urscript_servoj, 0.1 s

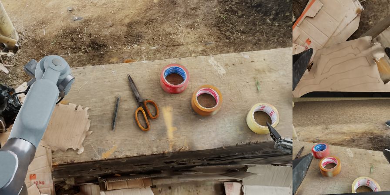R joints -101 62 71 135 41 -34 -23, 417 -322 275, 92 26 -28, 27 -96 -1, 101. L joints -13 -60 62 -44 -153 21 -73, 646 369 8, 7 28 -96, 74 -66 -14, 101. Camera 112 93 1192, 41 -6 -91, -14 -99 0
servoj([-1.7542, 1.0815, 1.2328, 2.3576, 0.7192, -0.5857, -0.4050]) # right
rq_move(0) # right
servoj([-0.2190, -1.0519, 1.0863, -0.7755, -2.6782, 0.3750, -1.2752]) # left
rq_move(0) # left

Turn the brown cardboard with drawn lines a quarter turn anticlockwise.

servoj([-0.2104, -1.0038, 1.0653, -0.8456, -2.7137, 0.2927, -1.3140]) # left
